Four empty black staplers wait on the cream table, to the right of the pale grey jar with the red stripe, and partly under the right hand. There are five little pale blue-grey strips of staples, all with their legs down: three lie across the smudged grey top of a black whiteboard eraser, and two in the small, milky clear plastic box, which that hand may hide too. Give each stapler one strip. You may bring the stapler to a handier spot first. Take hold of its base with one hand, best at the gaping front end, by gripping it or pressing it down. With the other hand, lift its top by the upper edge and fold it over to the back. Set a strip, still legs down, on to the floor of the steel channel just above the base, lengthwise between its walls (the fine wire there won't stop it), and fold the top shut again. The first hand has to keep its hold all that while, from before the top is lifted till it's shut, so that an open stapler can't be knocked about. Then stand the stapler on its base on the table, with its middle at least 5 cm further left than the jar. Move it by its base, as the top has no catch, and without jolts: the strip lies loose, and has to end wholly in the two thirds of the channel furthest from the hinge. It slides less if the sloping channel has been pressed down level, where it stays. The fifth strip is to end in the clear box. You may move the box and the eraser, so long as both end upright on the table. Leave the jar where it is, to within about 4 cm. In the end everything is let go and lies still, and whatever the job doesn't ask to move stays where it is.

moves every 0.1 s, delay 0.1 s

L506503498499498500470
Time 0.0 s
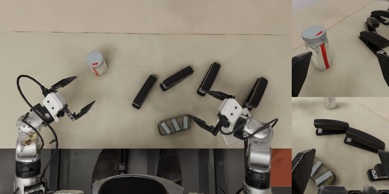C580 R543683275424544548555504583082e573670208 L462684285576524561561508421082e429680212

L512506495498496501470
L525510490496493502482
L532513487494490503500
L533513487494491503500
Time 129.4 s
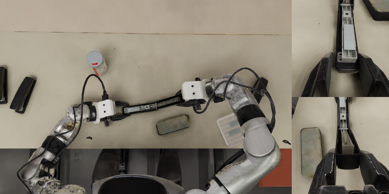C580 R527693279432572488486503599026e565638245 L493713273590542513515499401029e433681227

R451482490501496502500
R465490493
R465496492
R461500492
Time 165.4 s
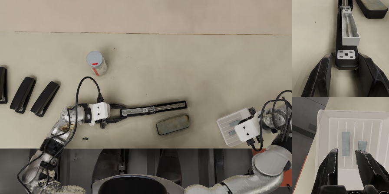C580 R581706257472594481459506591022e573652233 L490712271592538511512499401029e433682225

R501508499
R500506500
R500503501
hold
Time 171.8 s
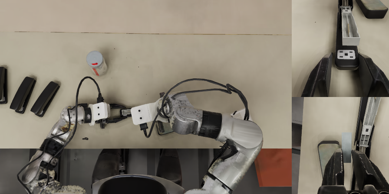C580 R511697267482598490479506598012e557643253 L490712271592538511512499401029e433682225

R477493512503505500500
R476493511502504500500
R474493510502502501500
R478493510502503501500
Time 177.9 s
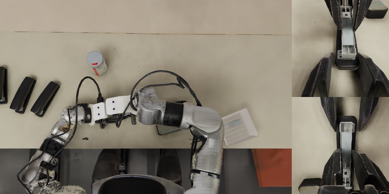C580 R496707272484598492489507599016e539651259 L490712271592538510512499401029e433682225

hold
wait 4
R500497501
R500494501
R499486501
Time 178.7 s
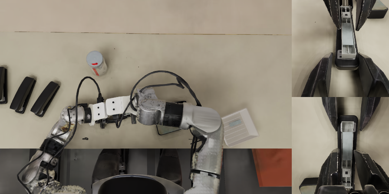C580 R496707272485599492489507599019e539651259 L490712271592538510512499401029e433682225

R498478501
R498477501
R498481501
R498488501
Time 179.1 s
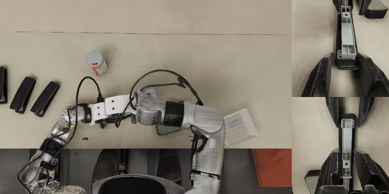C580 R496701272486599492489507599019e539648260 L490712271592538510512499401029e433682225

R498493502
R498495502
R498496502
R498496502
R498496503
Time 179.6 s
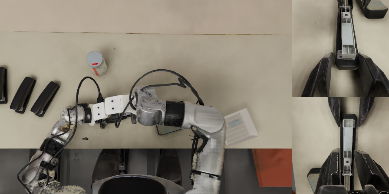C580 R496700271486599491489507599019e539647260 L490712271592538510512499401029e433682225

R498497502
R499498502
hold
hold
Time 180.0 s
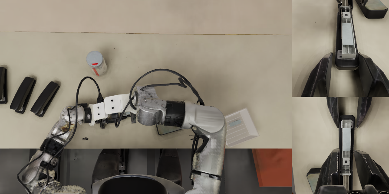C580 R496699272485599492489506599019e539646260 L490712271592538510512499401029e433682225

hold
hold
R506499501500500503521
R512499502499500507521
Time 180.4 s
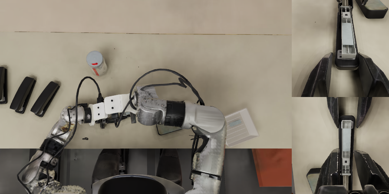C580 R496699272485599492488506599019e539646260 L490712271592538510512499401029e433682225

R523500502499499513511
R529500501499498518500
R521499500500497514500
R519497501501496515500
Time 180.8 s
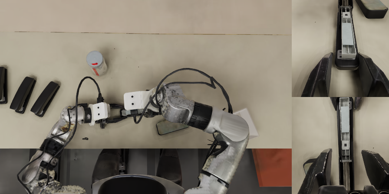C580 R505699273472596491491507599039e553648255 L490712271592538510512499401029e433682225

R524497502500496518500
R525498503500498515500
R522497504501497516500
R526497505501497518500
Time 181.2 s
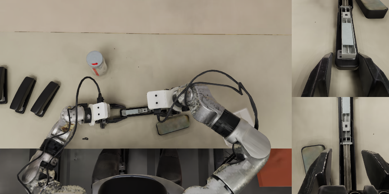C580 R515699274454588490488505599039e566649245 L490712271592538510512499401029e433682225

R526498505501499515500
R525498505501499516500
R529500505500499518500
R524500504500501514500
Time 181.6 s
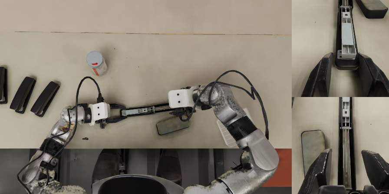C580 R526699275439578489486503599039e570652239 L490712271592538510512499401029e433682225

R519510505501500508500
R517522502500499505500
R516521502
R510518500
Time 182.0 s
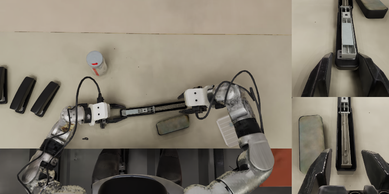C580 R533703277431571490486501599039e570656238 L490712271592538510512499401029e433682225

R504516498
R502513497
R502508497
R501505497
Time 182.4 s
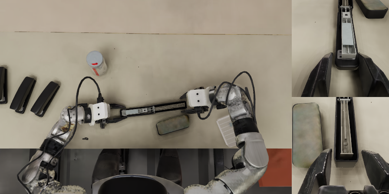C580 R534707278431571490486500599039e569659238 L490712271592538510512499401029e433682225

R500504496
R500504496499500500483
R500503496499500500483
R500502497499500500490
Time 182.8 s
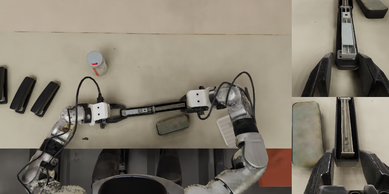C580 R534708277430571490486500599032e568660238 L490712271592538510512499401029e433682225

R500502498
R500502499
R500501499
R501501499499501500506
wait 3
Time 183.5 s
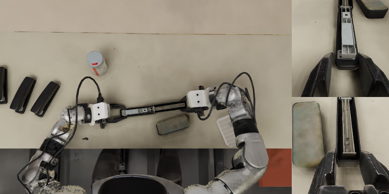C580 R534708277430571490486500599026e569659238 L490712271592538511512499401029e433682225

R499496499
R497490499
R492479498
R487469499
R477461499502498502500
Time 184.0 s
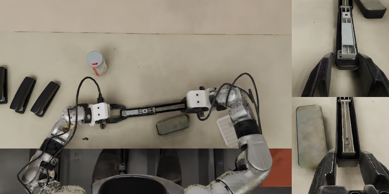C580 R534705276432572490489503599026e570657237 L490712270592538510511499401029e433682225

R469458498502498503500
R460460496502497503500
R454464495501497504500
R452474494501498503500
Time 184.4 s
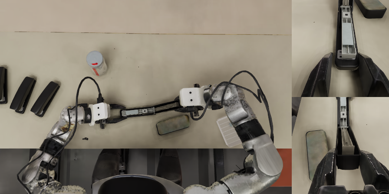C580 R526693275432573491489502599026e572650237 L490712271592538510511499401029e433682225

R452481494501498503500
R464488495501498502500
R466496495
R462500495
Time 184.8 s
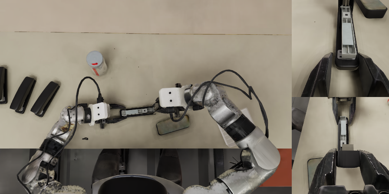C580 R512688274431572490488502599026e569649241 L490712271592538510511499401029e433682225

R467501495
R471507496
R469512496
R474511498
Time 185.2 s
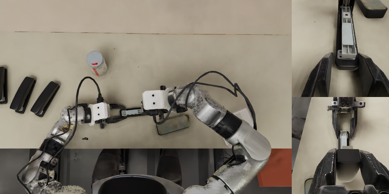C580 R502689273431571490487501599026e566650245 L490712271592538510511499401029e433682225

R478516499
R476522498
R482518499
R488518499
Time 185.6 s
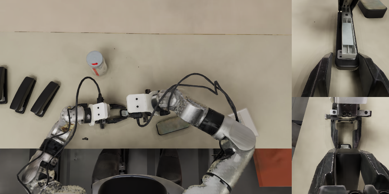C580 R492695271430571490487502599026e560656249 L490712271592538510511499401029e433682225

R488521499
R489523500
R493519500
R497510501
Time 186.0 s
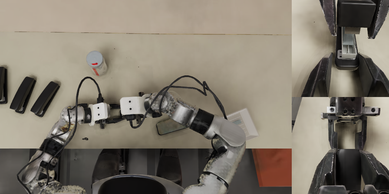C580 R487703270430571490488502599027e556661250 L490712271592538510511499401029e433682225

R499505501
R500501501501500500517
R500500501501500500517
R499497502502499501511
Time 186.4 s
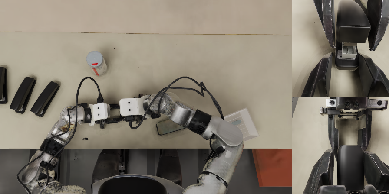C580 R487706270431571489488503599037e555662250 L490712271592538510511499401029e433682225

R498495503503499501500
R500490504502499501510
R503484504502500501509
R511474504501500501505
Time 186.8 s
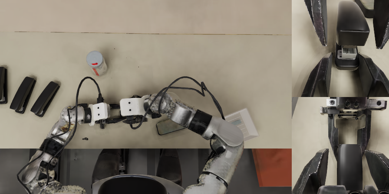C580 R488705270431572490487501599049e556661250 L490712271592538510511499401029e433682225

R516465502
R513468501
R508475499
R502486499
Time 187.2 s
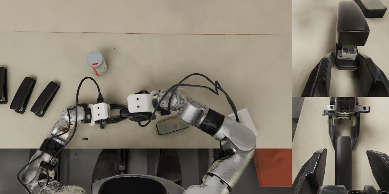C580 R493697272431572492488500599052e560656249 L490712271592538510511499401029e433682225

R500493500
R499497500
R499497501
R499497501
R499497501
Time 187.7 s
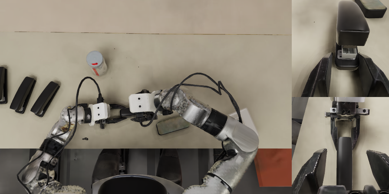C580 R494694271431572490487501599052e561654249 L490712271592538510511499401029e433682225

R499498501
hold
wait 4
R505499499 L500494500
R510497497 L499488500
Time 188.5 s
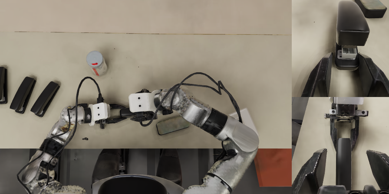C580 R494693272430571491487500599052e562654248 L490712271592538510511499401029e432681224

R523494494 L491487493501496499490
R532492490 L484486488502492499490
R524494492 L488485491503494498490
R519493491 L485485491504492497490
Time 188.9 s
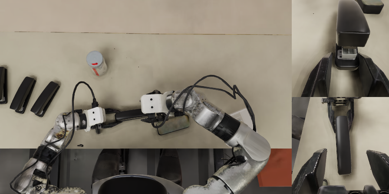C580 R503691271431572492489500599052e567651243 L486712267590541515518496402029e429679218

R522493491 L478486488505489496490
R526494492 L475486487506488497490
R518495493 L472486493506486497490
R512497494 L467486497506484497490
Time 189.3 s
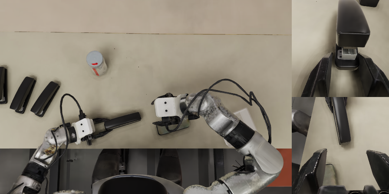C580 R511689268431572491488500599052e571648238 L477712260587542527532495405029e425675208

R509498495 L471486501506486497490
R505500496 L469486504507485498490
R502501497 L464486506507483498490
R501502498 L469487506507486498490
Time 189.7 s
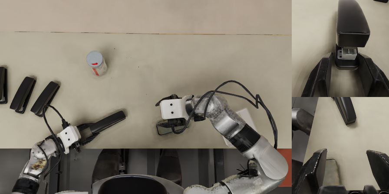C580 R513688267430571491487500599052e573647235 L465712258580542543550495413029e424670199

R501502498 L468487510507486498490
R501502498 L465487512506484498490
L468488511505485499490
L469488516506485499490
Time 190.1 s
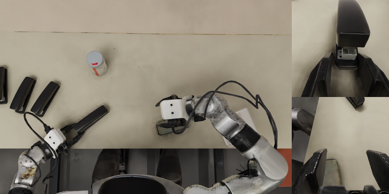C580 R513688267430571491487500599052e573647235 L453712259570542558565496424029e424668195

L467488522506485499490
L469489522505486499490
L473493520505488499490
L476496519505490499490
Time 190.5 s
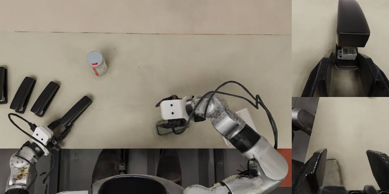C580 R513688267430571491487500599052e573647235 L443712265559541569577497436029e425669195

L483500515505493500490
L490503509504496500490
L495502504503499500490
L497501501
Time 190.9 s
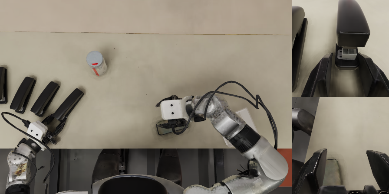C580 R513688267430571490487500599052e573647235 L438712269554537575582499442029e425672197

L498501499500499501516
L499501499500499501516
L498501500500499501513
hold
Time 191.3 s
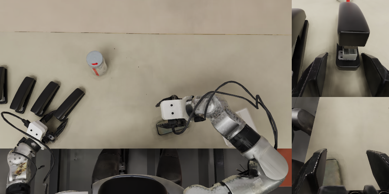C580 R513688267430571490487500599052e573647235 L438712270554537576581499442042e426673198

L499501499
L498501499
L499501499
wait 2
L497494497
L495487494
L494478491
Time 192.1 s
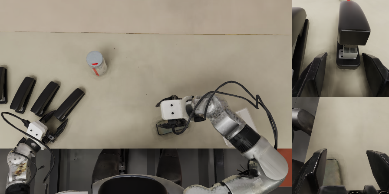C580 R513688267430571490487500599052e573647235 L438712269554538576582500442043e425672198

L494470495503500499500
L495467499505500499500
L496471501505500499500
L497475501505500499500
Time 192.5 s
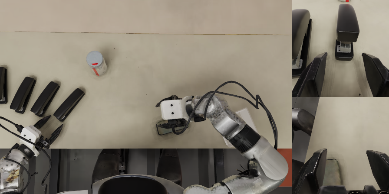C580 R513688267430571490487500599052e573647235 L435707265553541574582497443043e424666193

L498480502505501499500
L499483502505501500500
L498484501504501500500
L498483500504500500500
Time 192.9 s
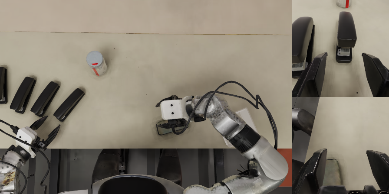C580 R513688267430571490487500599052e573647235 L435703264553540575582498443043e423663192

L498482501504500500500
L498483501504501500500
L499485502504501500500
L499488503504501500500
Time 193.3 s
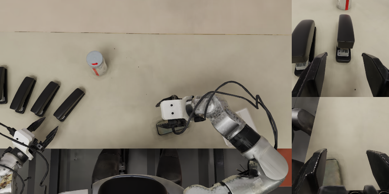C580 R513688267430571490487500599052e573647235 L434701263553540575582498443043e423661190

L500490503504501500500
L500491503503500500500
L500491503503500500500
L500491503504500500500
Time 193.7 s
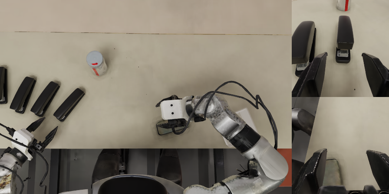C580 R513688267430571490487500599052e573647235 L434700263553540575582498443043e423660190

L500493503503500500500
L500496502
L500498501
hold
